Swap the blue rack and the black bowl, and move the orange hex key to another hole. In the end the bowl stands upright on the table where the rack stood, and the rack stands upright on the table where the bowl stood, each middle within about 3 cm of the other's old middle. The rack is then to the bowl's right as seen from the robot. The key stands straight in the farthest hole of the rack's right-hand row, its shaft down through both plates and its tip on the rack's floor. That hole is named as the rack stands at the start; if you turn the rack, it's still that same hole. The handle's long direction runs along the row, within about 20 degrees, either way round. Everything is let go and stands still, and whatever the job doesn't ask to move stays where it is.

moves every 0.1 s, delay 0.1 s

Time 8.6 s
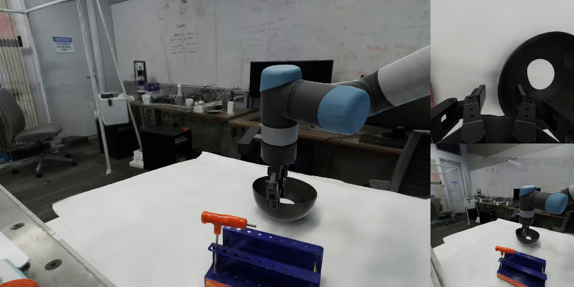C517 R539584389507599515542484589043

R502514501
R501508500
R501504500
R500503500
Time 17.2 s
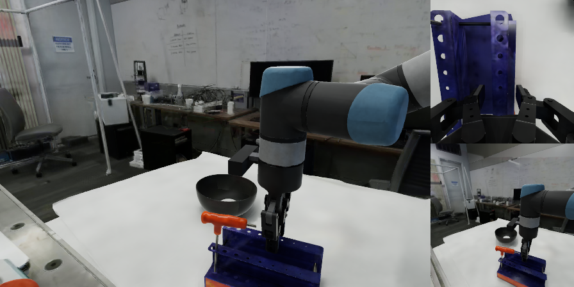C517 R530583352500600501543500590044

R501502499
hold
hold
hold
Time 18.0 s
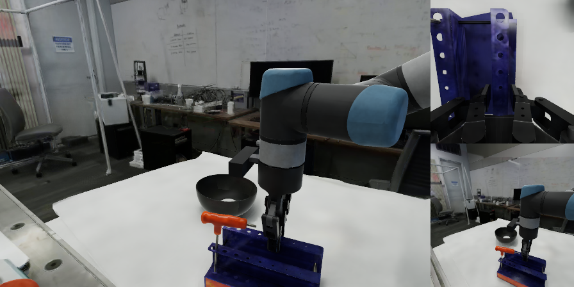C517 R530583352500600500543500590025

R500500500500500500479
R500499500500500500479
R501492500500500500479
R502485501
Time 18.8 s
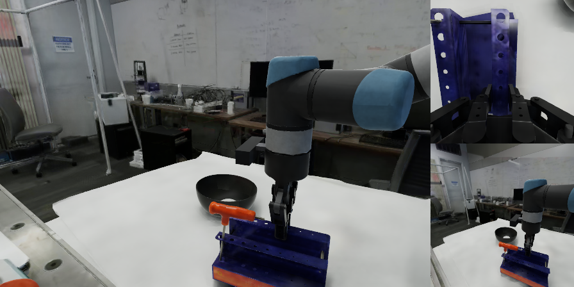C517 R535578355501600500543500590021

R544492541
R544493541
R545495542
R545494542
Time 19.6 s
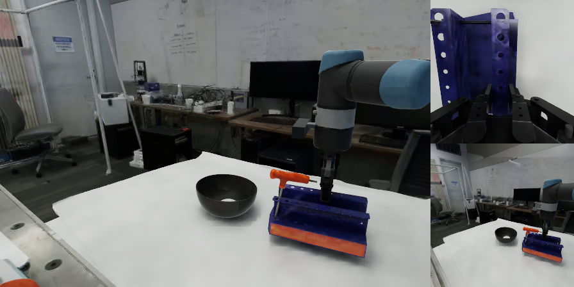C517 R568577385500600499543500590021

R539499537
R534504533
R522510523
R514514515
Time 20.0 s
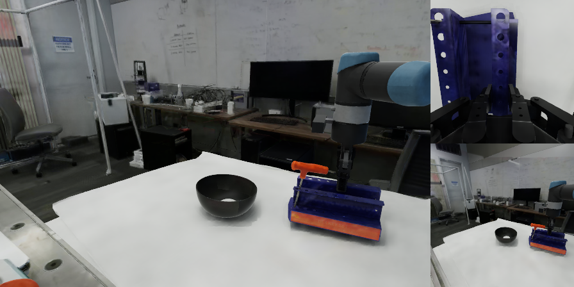C517 R582578397500600499543500590021

R504512507
R501509504
R499503502
hold
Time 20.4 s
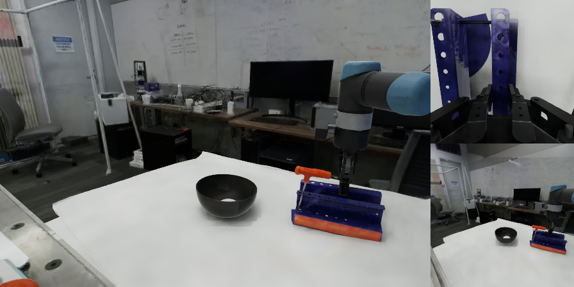C517 R584583400500600500543500590021

hold
hold
R500499500500500500515
R500499500500500500515
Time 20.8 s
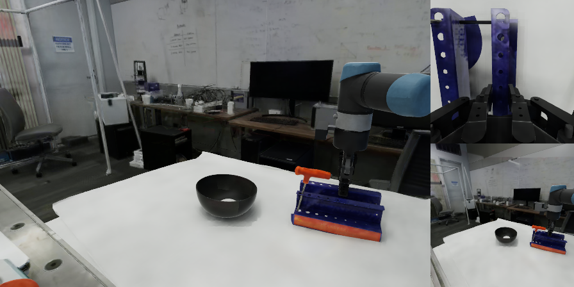C517 R584583400500600500543500590021

R500499500500500500515
R500499501500500500509
R499489501
R498479502
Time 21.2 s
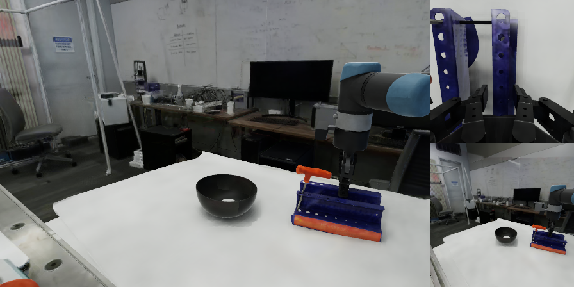C517 R584583400500600500543500590036

R496460503
R494449504500499500500
R489443502500497500500
R484446500500495501500
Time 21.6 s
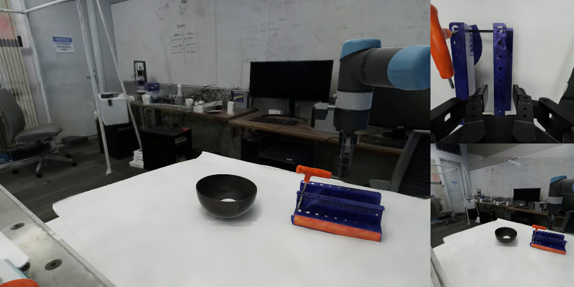C517 R583569401500600499542500591036

R472459495501493501500
R462471491501493501500
R451486485500493500500
R446494483499494500500
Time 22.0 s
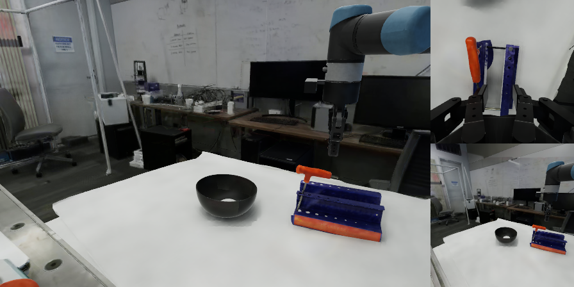C517 R574555400499600500536500593036

R453500485500496500500
R462501488
R481501494
R491501497
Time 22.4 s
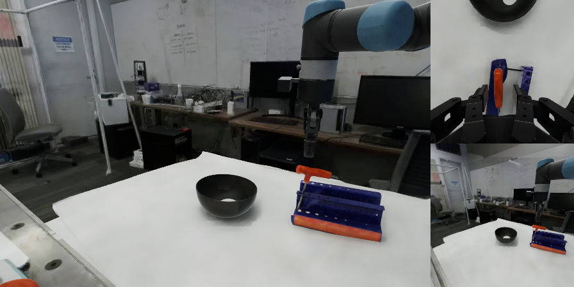C517 R557554394499600500531500595036

hold
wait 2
R503512499499500504500
R506523499499500508500
R505531499499500508500
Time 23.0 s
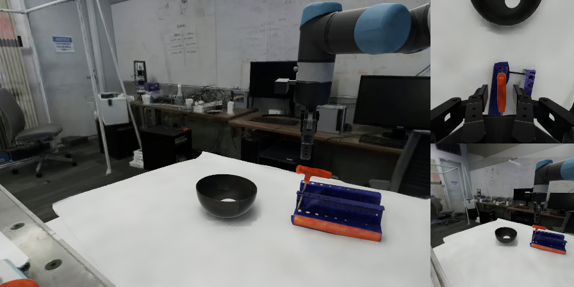C517 R556556394496600500531502595036

R502530500499500506500
R500523500
R500517500
R500508500
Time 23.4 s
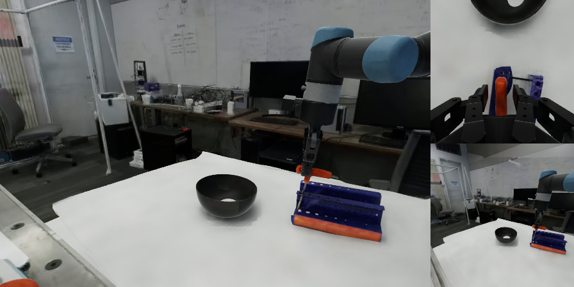C517 R556566394489599499531505595036

R501505500
R501502500
hold
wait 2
R500501500500500500464
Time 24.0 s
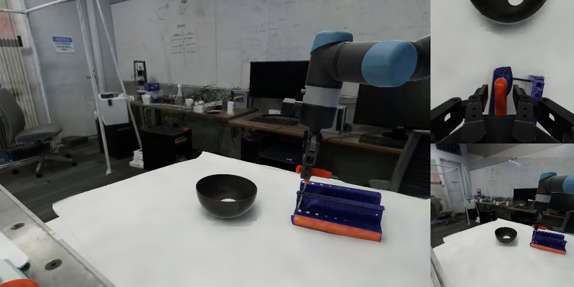C517 R556567394489599498531505595036

R500500500500500500464
R500500500500500500465
R500500500500500500481
R500500500500500500484
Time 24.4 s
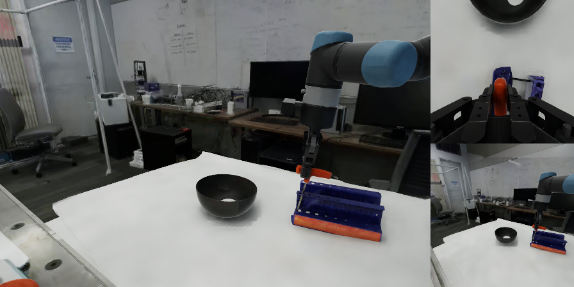C517 R556567394489599499531505595016

R500500500500500500484
R502492499500500500484
R503484499
R505469498
R506459498
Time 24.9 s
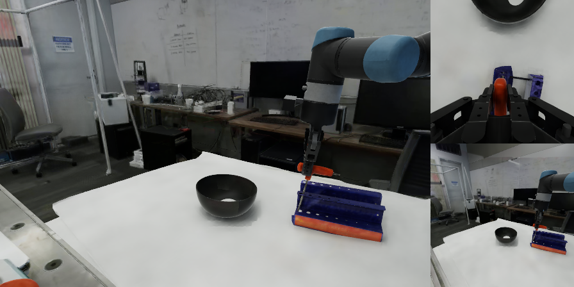C517 R557564393489599498531505595016

R508451498
R508449498
R506456500501501499490
R504463503501502497490
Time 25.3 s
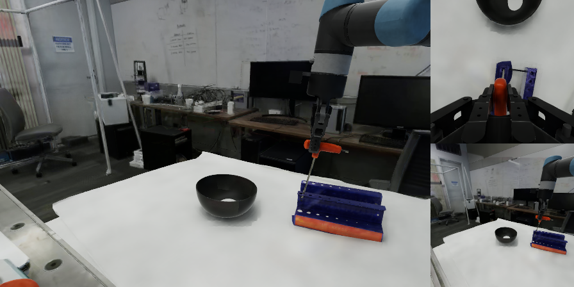C517 R560549392490599498531505595016

R501476516502505493490
R499482526502507490490
R498495535502509488490
R498502537501509488490
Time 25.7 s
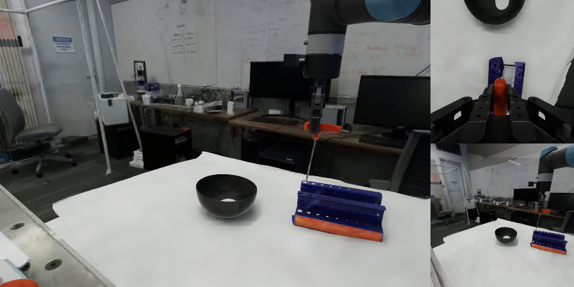C517 R561541399499600500537501593016

R498511527501506492490
R499515516500503496490
R500510505
R499504502
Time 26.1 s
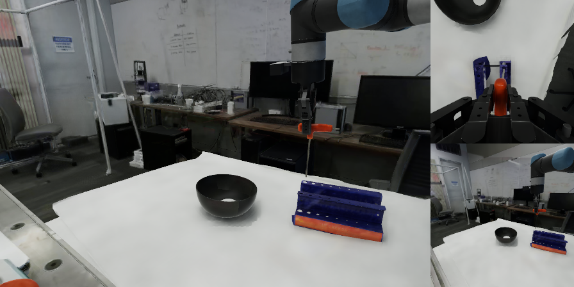C517 R560545408508600500544496590016

hold
hold
R500500500501499501490
R500502499
R500503499
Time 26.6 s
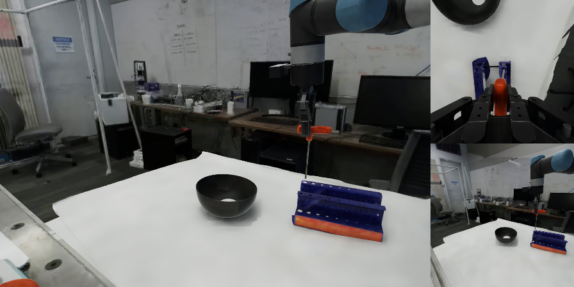C517 R560546408508600500543496590016

R500503499
R500504500
R500507500
R500508501
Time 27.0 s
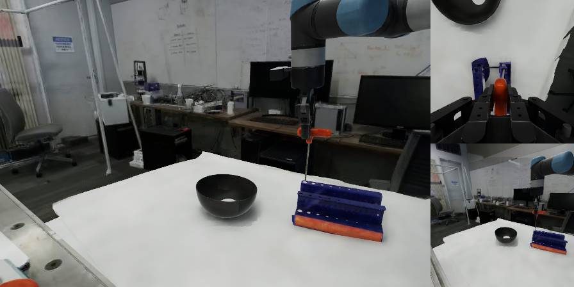C517 R560548408507600501543496590016

R500510501
R501511501
R501512501
R501512501
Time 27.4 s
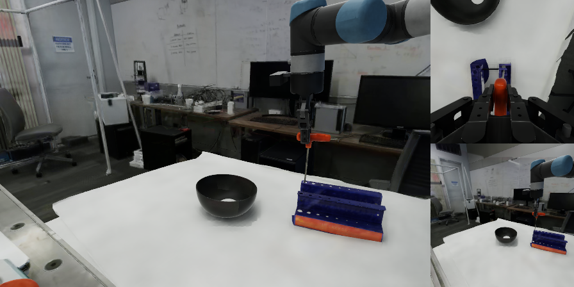C517 R560550408507600501543496590016

R501512501
R501511501
R501511501
R501512501
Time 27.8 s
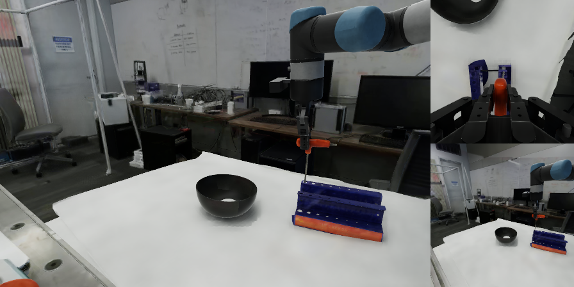C517 R560555408507600501543496590016

R501512501
R501512501
R501512501
R503512502498499501490
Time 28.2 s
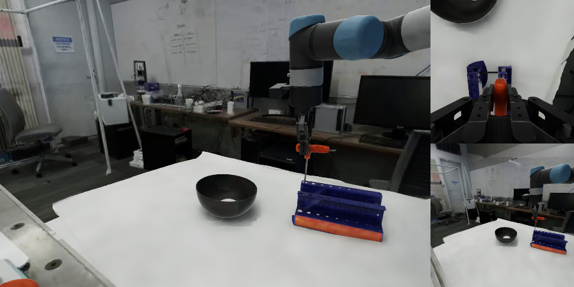C517 R560559409507600501543496590016

R503511503496499501490
R503508503497500501490
R502507503497501501490
R503508503497500502490
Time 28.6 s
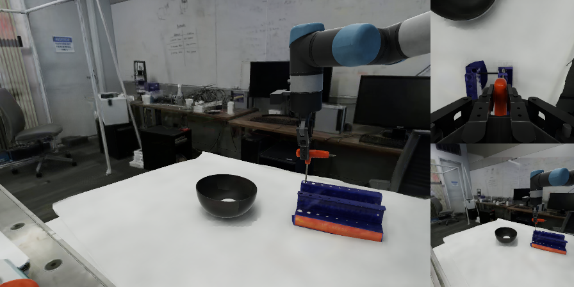C517 R561562409506600498543499590016

R503506503497500502490
R503507502
R502508501498500501490
R502507501
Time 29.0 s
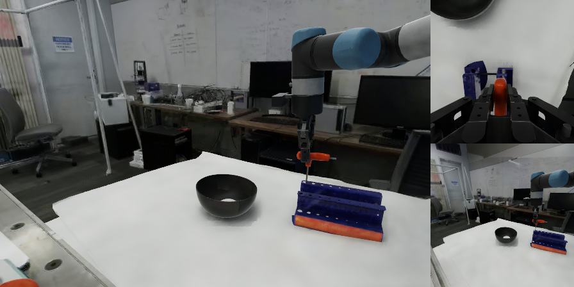C517 R562565410505600495543503590016

R501505501
R501504501
R501504500
R502504500
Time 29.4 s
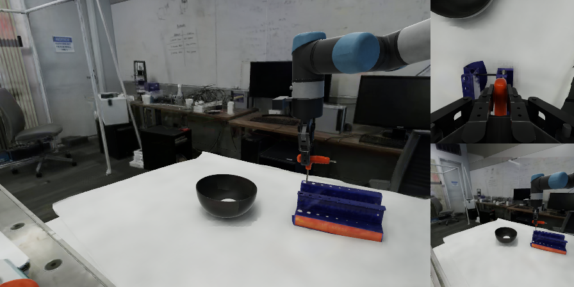C517 R562566410504600494542504591016

R502503500
R502503500
R502502499
R502503499
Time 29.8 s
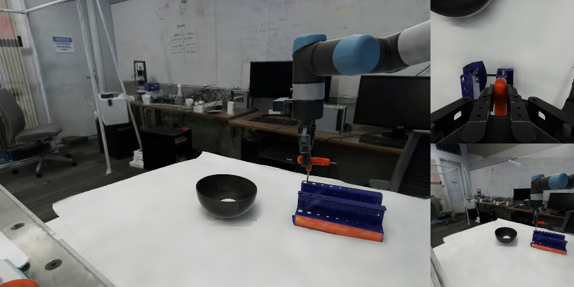C517 R563567410504600494542504591016

R500500500
hold
hold
hold
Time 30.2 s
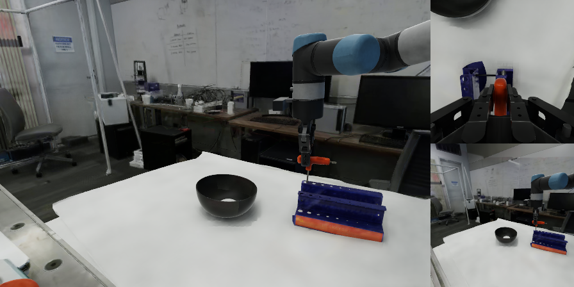C517 R563567410504600494542504590016

hold
R500501499500500500527
R500501500500500500527
R500500500500500500527
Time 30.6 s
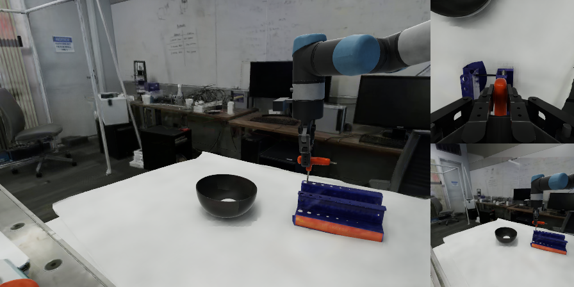C517 R563567410504600494542504590020

R500499500500500500518
R500488500500500500506
R500478500
R492469501
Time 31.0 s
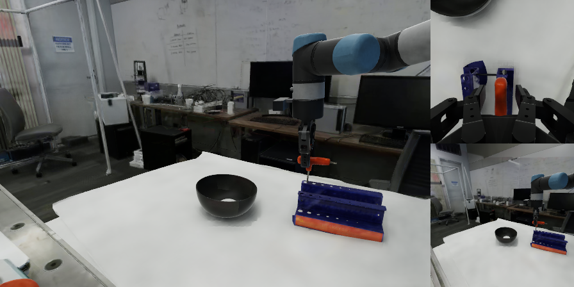C517 R563566410504600493542505590043

R484467501
R464474502
R450484501
R436498508499500502500
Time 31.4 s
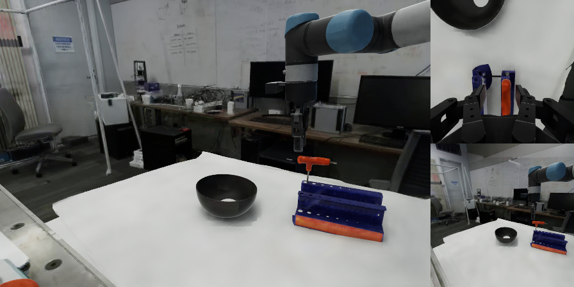C517 R555556411504600493543504590043

R434506514496500504500
R440518528492501507500
R448524537489501509500
R459532542489501509500
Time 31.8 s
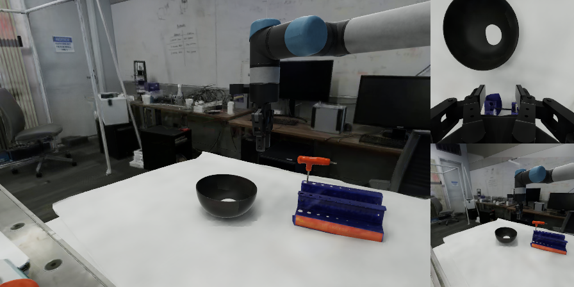C517 R532559417498599487543513590043

R466535542491501508500
R478533532494500505500
R484528523497500503500
R493516510
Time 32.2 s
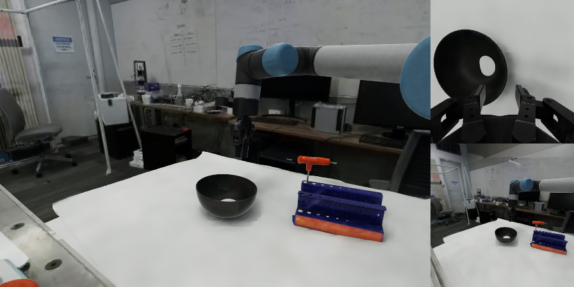C517 R521571431489597476542526587043

R497507505
hold
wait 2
R499513498
R497528494
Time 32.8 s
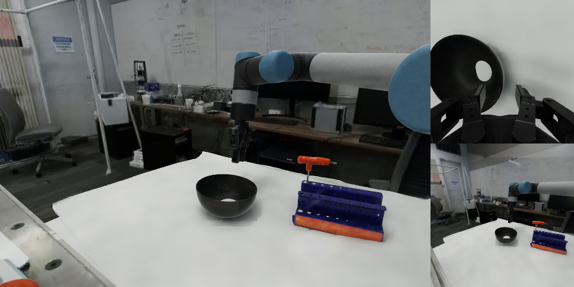C517 R519574433489596476541526587043

R495539491
R494540489
R495530491
R496519493
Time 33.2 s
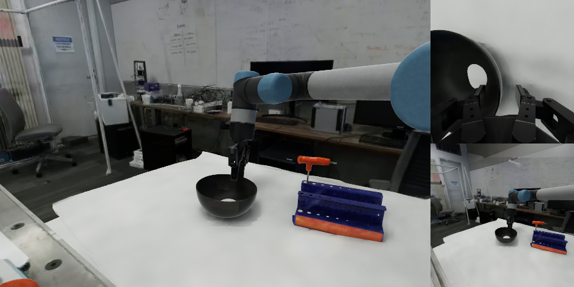C517 R518589430489596476542527587043

R497505497
R497500498
R498497499
R498498498
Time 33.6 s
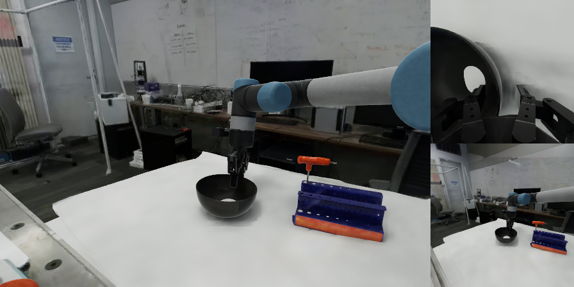C517 R518592429489596476542527587043

R498499498
R498498499
R499497500
R499498500
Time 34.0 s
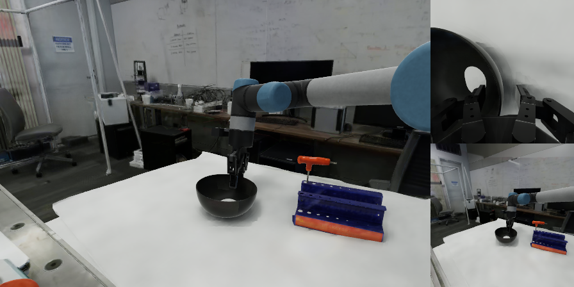C517 R518592429489596476542527587043

hold
hold
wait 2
R500499500501500500460
R500499500501500500460
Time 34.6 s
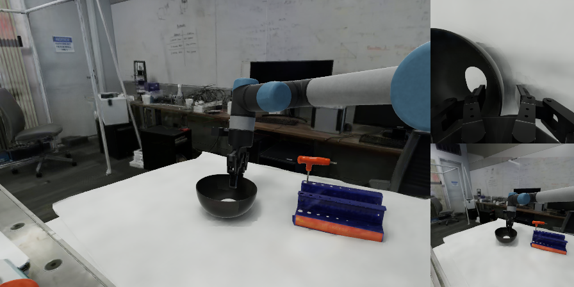C517 R517592429489596476541526587042

R500499500500500500460
R501500500500500500473
R501500500500500500488
R501501500500500499494
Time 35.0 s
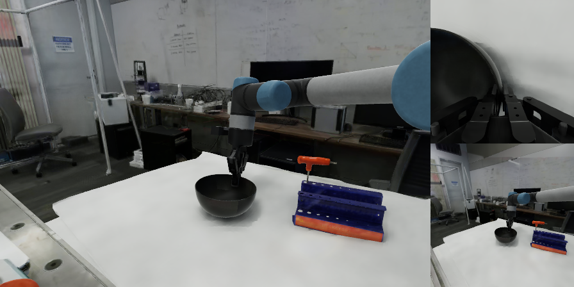C517 R517591429489597476541526587006

R501492499500500499494
R501485498500500500494
R503480487
R505479476
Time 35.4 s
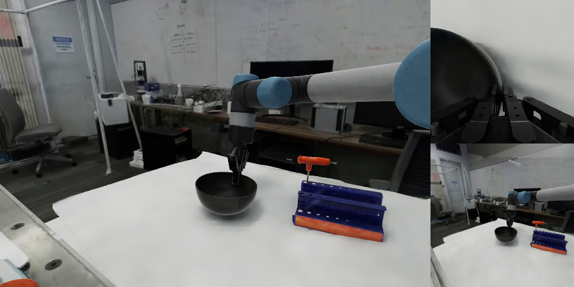C517 R518588428489597476542526587006

R509485458
R511490447
R513495436
R513496434
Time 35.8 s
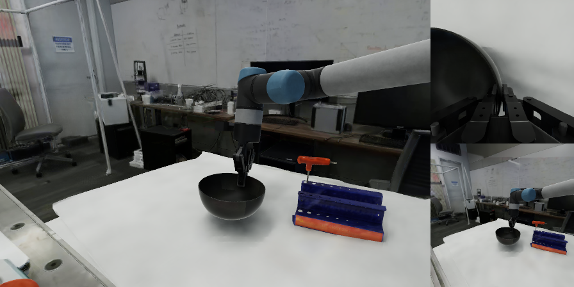C517 R521584412489597476542526587006

R514498432
R514499432
R514500432
R513500432
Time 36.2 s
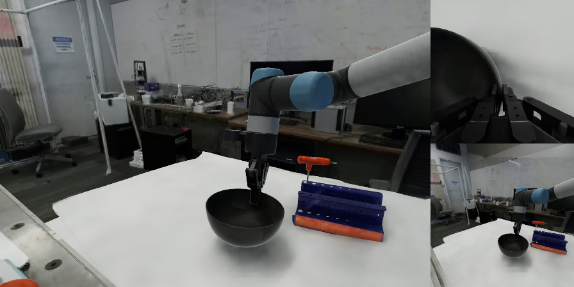C517 R527584388489597476541526587006

R512504441
R510509448
R506516467
R503520479
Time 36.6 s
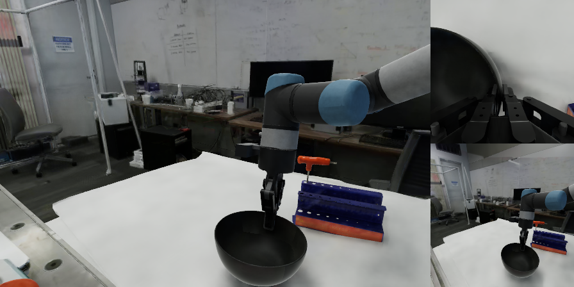C517 R531586369489597477541526587006

R501518493
R501514495
R500508498
R500505498
